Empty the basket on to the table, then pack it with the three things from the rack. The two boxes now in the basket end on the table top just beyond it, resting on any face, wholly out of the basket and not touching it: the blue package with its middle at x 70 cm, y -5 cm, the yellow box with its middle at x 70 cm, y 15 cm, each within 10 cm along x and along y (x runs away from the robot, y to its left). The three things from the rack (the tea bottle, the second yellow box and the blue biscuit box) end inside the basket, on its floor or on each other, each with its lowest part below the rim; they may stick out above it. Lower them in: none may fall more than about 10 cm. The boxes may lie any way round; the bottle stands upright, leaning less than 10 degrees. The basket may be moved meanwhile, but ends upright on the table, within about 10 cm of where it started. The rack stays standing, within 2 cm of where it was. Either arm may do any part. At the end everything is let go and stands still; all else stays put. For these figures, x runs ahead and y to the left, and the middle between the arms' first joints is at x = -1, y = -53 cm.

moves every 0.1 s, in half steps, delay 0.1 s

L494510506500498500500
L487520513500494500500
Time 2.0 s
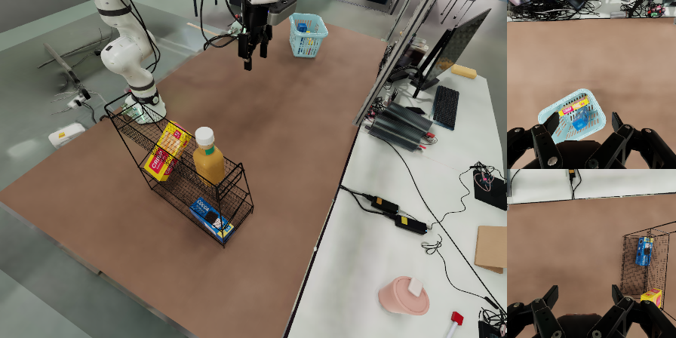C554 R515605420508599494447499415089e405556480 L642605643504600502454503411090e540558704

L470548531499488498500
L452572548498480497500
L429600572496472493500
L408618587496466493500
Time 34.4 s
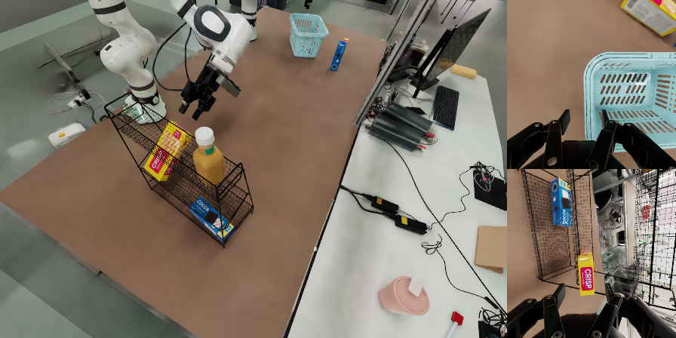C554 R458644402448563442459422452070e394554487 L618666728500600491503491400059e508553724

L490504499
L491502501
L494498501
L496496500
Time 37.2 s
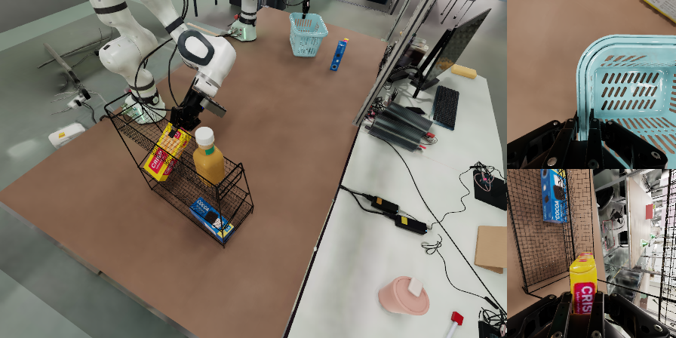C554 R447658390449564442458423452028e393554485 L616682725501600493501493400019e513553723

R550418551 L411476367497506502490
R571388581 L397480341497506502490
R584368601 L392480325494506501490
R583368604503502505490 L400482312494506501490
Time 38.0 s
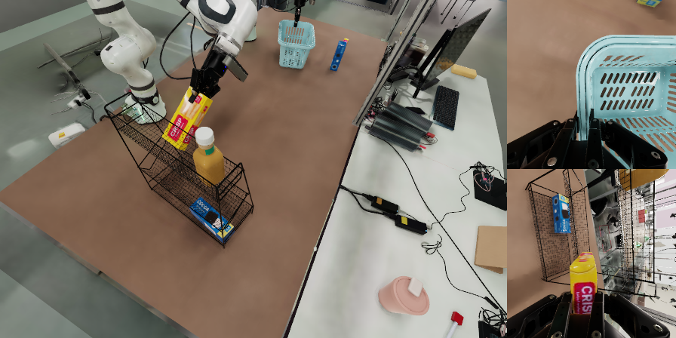C554 R465633408451563439456422455028e392554489 L594680683501600493488493401019e497555723

R509480523508504509490 L452488297495510503490
R503488517508504509490 L459490290496510505490
R502492515508504509490 L461494284496510505490
R502492515508502509490 L460496280495510508490
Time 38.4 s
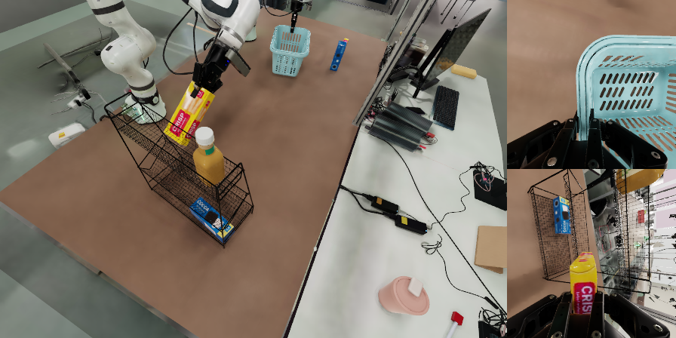C554 R466630409451563439456422455028e392554489 L586679657502600493479494402019e500554721

R503492517508502509490 L458500277495510508490
R505492516508502509490 L457502275495510508490
R503492517508504509490 L458502277495510508490
R505492516508504509490 L459502278498510508490
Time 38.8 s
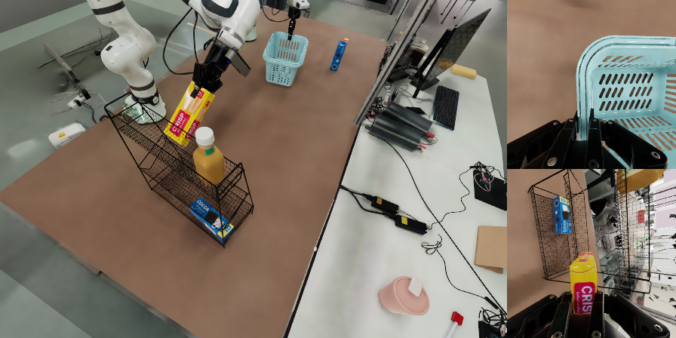C554 R466631409451563439456422455028e392554489 L578678626501600492470493405019e513553711

R504490514508504509490 L461502277498510508490
R504490514507502507490 L458504277498510508490
R505490516507502507490 L456506278499510510490
R502490515507502507490 L455506279501510509490
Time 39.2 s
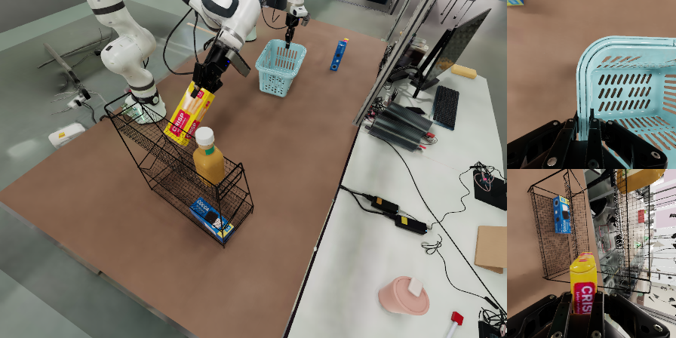C554 R466631409451563439456422455028e392554489 L572678597501600491462492408019e526557699

R502490515507502507490 L454506281504510510490
R502490515507502507490 L455506288504508510490
R502490515507502507490 L458506295504508510490
R502490515507502507490 L463516323503504508490
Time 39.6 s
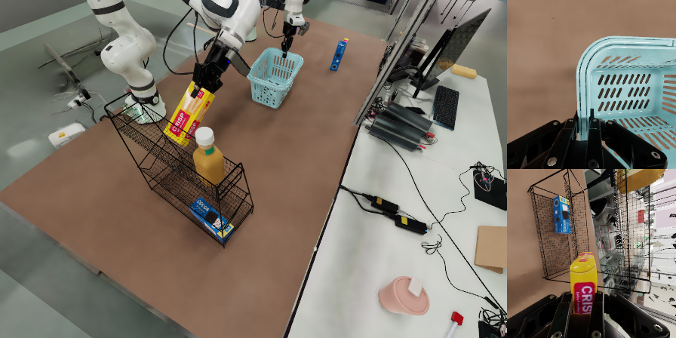C554 R466631409451563439456422455028e392554489 L565678573499600491455491411019e537564686

R504492514507502507490 L467524349504500507490
R506494510506502506490 L478528389503496505490
R506498506 L485526420505494504490
R504500502 L493520450505494504490
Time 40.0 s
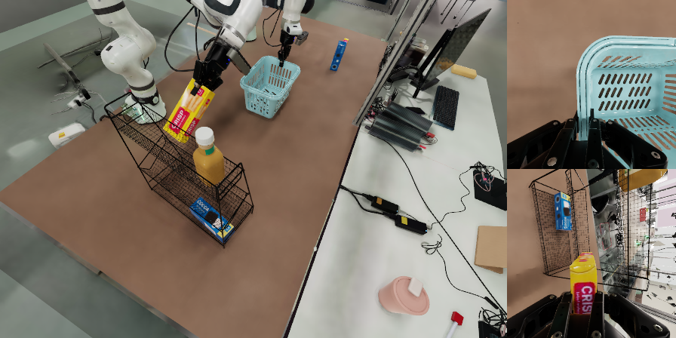C554 R466629411449563442458422453028e393554489 L559681553497599490452489413019e544574672

L498512471507494503490
L499508484506494501490
L500506488506494501490
L496506490506494501490
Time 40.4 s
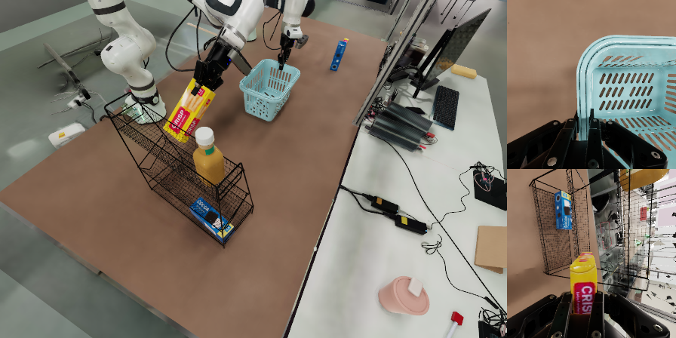C554 R466629411448563442458422453028e394554488 L560682550496599490452489413019e545577669

L496506490506494501490
L496506490506494501490
L496506490506494501490
L496506490506494501490
L497506492506494501490
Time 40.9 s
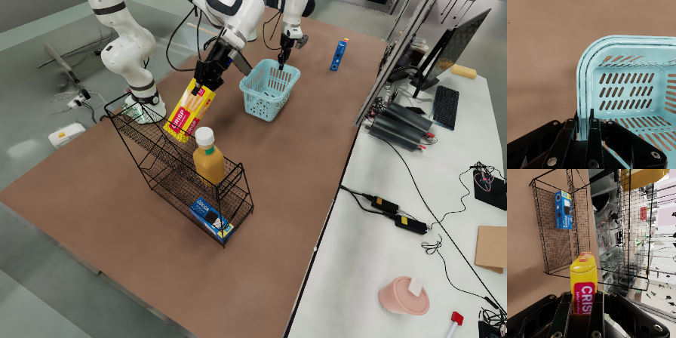C554 R467629411448563442458422453028e394554488 L559682550496599490452490413019e545577669

L499508494503496501490
L501506497
L502504499
hold
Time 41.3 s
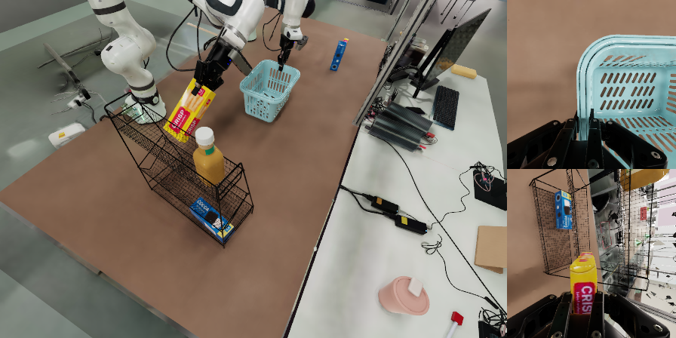C554 R467629411448563442458422453028e394554488 L559682549496600492454491412019e545578668

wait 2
R508496509
R516490518
R541476547
R565464570
R593454597503494498490
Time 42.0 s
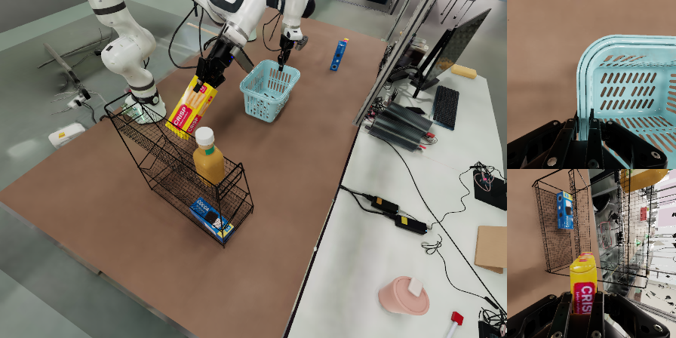C554 R469627415448563442459422452028e395554489 L559682549496600492454491412018e545579667

R611450615506492499490
R620456621512484497490
R621462620520476497490
R618476610529466498490
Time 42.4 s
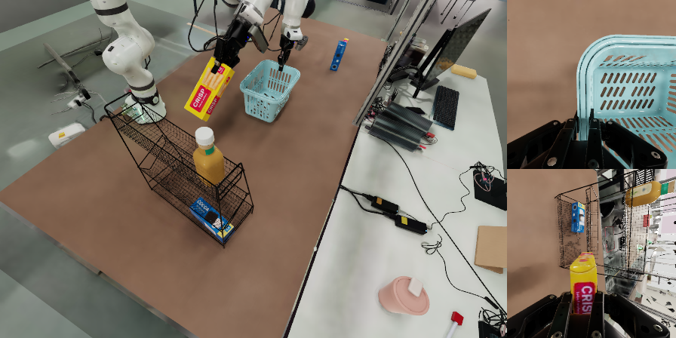C554 R484620433453566441462425446028e401555489 L559682549496600492454491412018e545579667

R610486601535460500490
R603494594539454499490
R602500589543448497490
R604504588545444493490
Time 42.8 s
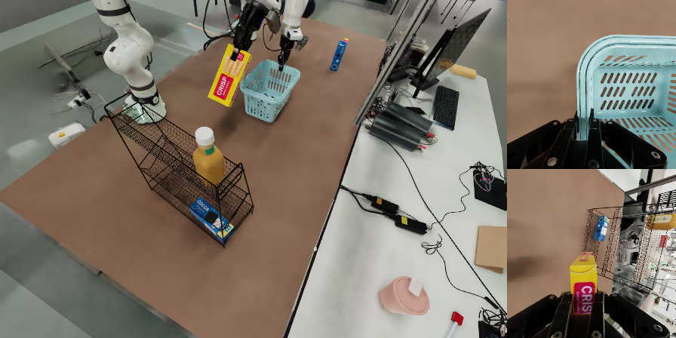C554 R498618451465576446475436427028e405555490 L559682549496600492454491412018e545579667

R607506589544444491490
R607506589544444491490
R608506591544444491490
R609506592544442491490
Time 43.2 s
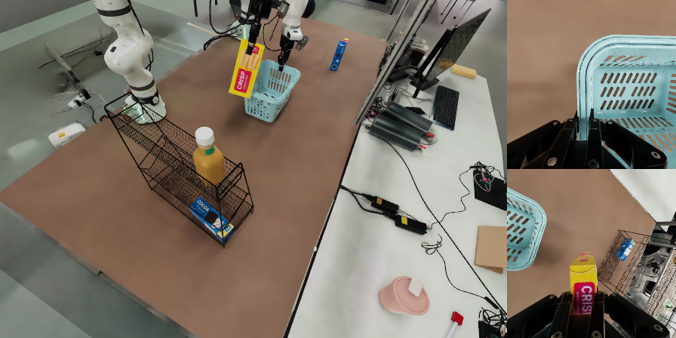C554 R511618466480588458498456410028e407556490 L559682549496600492454491412018e545579667

R611506591544442491490
R611506591544444491490
R613504592544444491490
R612514590543446490490
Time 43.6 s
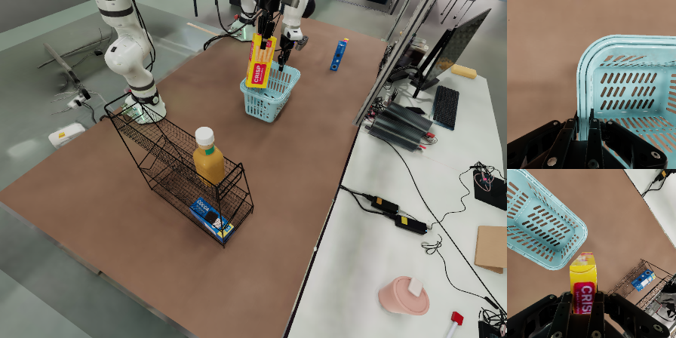C554 R526619483492597478528481406028e412557490 L559682549496600492454491412018e545579667

R611522589543448490490
R594566569534458491490
R581604551528468492490
R558648525516482492490
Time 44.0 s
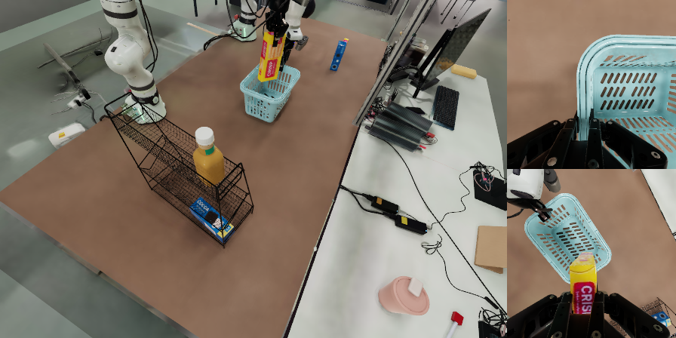C554 R536624495497600495549497413028e419559489 L559682549496600492454491412018e545579667

R536676508509492495490
R518692498503498493490
R507694493501500494490
R504680491500502493490
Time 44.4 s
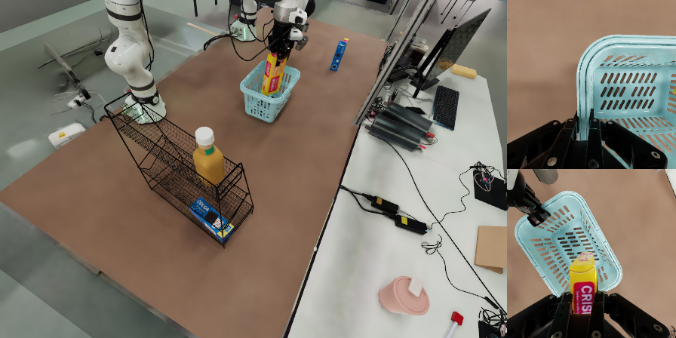C554 R542649498497600500554502416028e425562487 L559682549496600492454491412018e545579667

R502666487499502491490
R504630483497502492490
R505598481496502490490
R506564480495504491490
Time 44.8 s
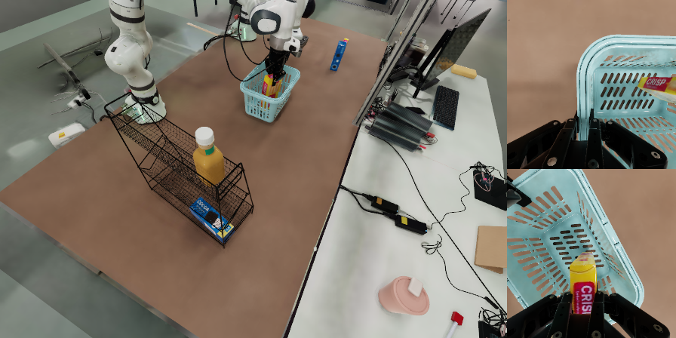C554 R541674499496600502555504416028e431565487 L559682549496600492454491412018e545579667

R508544479495504491490
R506522480495504491490
R507512481495504491490
R507506481495504491490
